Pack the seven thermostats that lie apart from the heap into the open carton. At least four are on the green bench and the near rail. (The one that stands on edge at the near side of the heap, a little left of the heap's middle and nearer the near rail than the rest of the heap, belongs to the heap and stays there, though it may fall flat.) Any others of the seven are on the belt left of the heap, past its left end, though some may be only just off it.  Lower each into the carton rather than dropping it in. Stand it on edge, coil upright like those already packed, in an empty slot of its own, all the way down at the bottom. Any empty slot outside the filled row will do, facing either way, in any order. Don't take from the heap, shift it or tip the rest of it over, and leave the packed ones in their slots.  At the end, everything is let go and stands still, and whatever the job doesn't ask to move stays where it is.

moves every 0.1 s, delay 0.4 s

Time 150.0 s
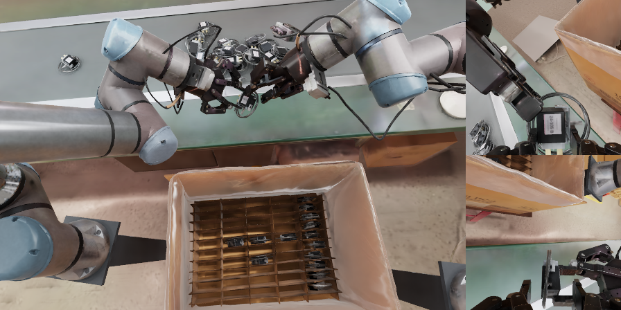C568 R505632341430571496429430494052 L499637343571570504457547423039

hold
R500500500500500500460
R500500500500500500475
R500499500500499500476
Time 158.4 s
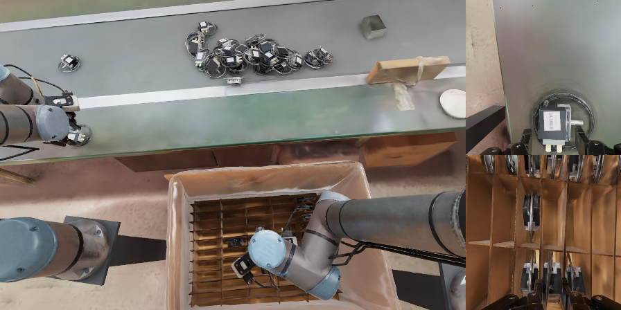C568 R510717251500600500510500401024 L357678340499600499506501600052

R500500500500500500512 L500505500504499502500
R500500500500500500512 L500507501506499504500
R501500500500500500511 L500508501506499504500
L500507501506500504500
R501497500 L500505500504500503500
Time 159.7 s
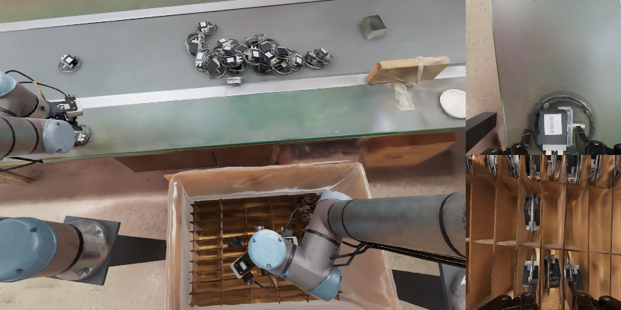C568 R510712251500600500510500401036 L357681340495600506506494600044

R500410500 L500494500500500500461
R500408500 L501483500
R500408500 L501472500
R500408500 L509461501500495498490
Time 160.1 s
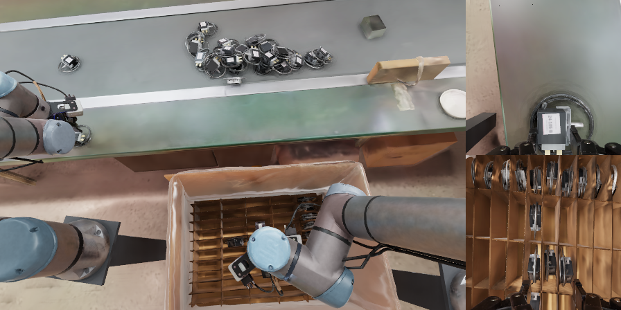C568 R510696251500600500510500401052 L357681340494600507506494600039

R500408501 L517453502500491496490
R500409504500504502500 L536453502500481492490
R500410508500507504500 L553457502500472489490
R499412517499515508500 L571463502499463485490
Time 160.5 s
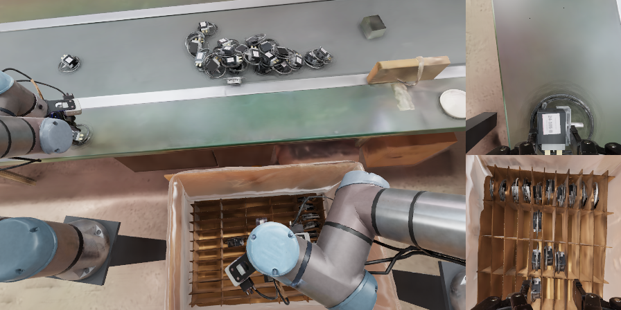C568 R510675251501600500510500401052 L357677340494600506506494600039

R498414524499521511500 L584469502498456483490
R498421534497528514500 L592473502496452481490
R497426542496533516500 L597476502494449480490
R499440553494536517500 L599477502492448479490
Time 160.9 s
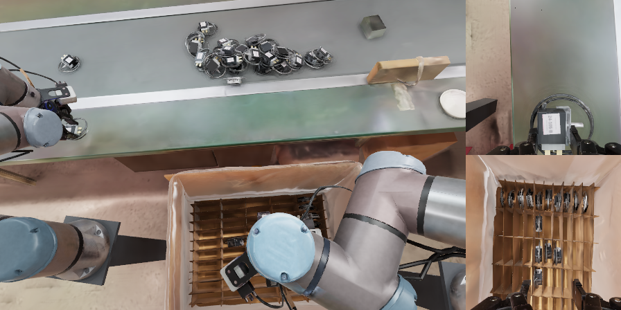C568 R510653252499600500508500400052 L365667340499600506492494599039

R500452563493538518500 L600477502490448479490
R501468572491538518500 L601477502488448479490
R502479580490539519500 L601477502486449479490
R504488585488538519500 L601477502484450479490
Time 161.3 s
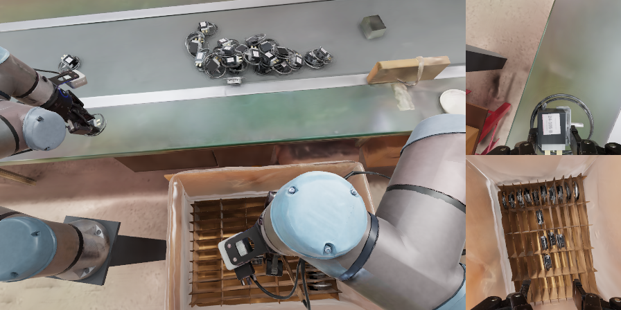C568 R509634259489599499486497401052 L386660341512599506454500589039

R505493588486538519500 L601477502482450479490
R506496589484537519500 L601477502480451479490
R506498590483537518500 L602477502478452479490
R508497589481536518500 L602477502476453480490
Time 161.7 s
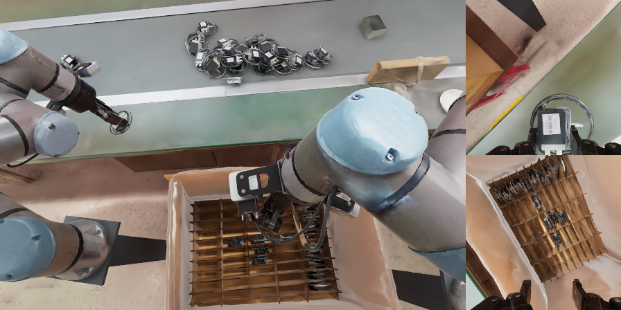C568 R509625278471596498454485413052 L413655341529596506420521556039

R510495590480535518500 L602477502475454480490
R513491590479534518500 L602477502473455480490
R515488589478534518500 L602477502471455480490
R516487586477532518500 L601477502470457480490
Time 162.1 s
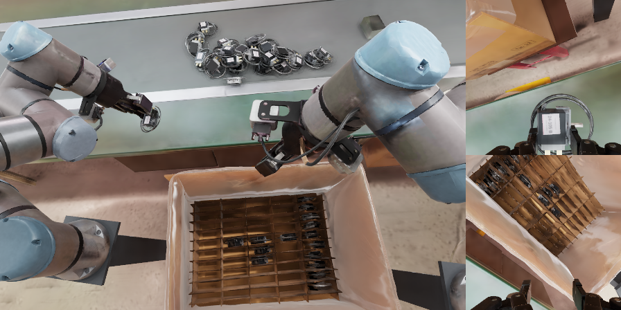C568 R510624297458591497435468431052 L435650341541591505410539520039

R517487583476531517500 L601478502468458480490
R510493572479526515500 L598479502469462481490
R504499561481521513500 L595481502470465482490
R496506543486515509500 L582485502475472485490
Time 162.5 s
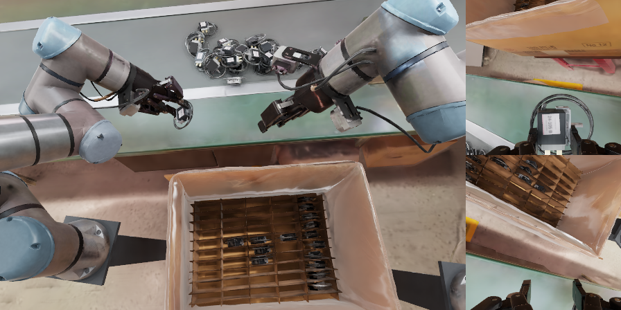C568 R514622321442581497425445463052 L462644342556583504421554470039

R489512529491510506500 L571488502480479489490
R488512517495506503500 L551492501487486493490
R489511509497503502500 L536495501492492496490
R492507504 L522497501496496497490
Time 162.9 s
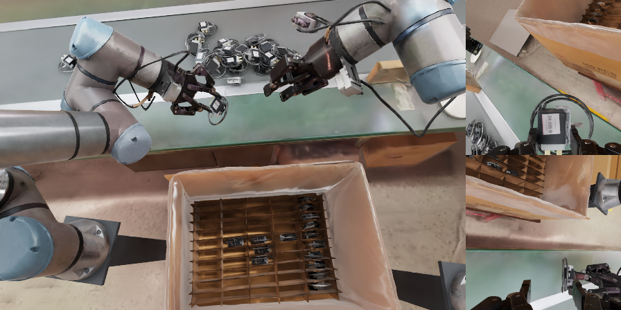C568 R516621337432573496428432489052 L486639343567575504445552435039

R495504502 L512498501498498498490
R497502501 L506499501
L503499501
L502499501
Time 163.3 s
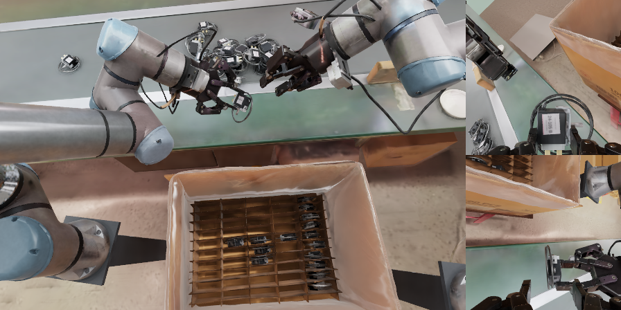C568 R513624341430571497429430496052 L497638343570571504456547424039

L501499501
L501499500
hold
hold
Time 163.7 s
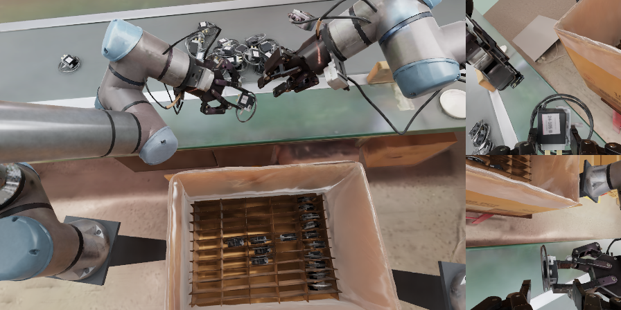C568 R512625341429571496429429497052 L499638343571570504457547423039

hold
R498502500
R496504500
R490510500501499499500
R484517500
R479522500502499498500
R476526500502499498500
R479523500
R482519500
R488513500
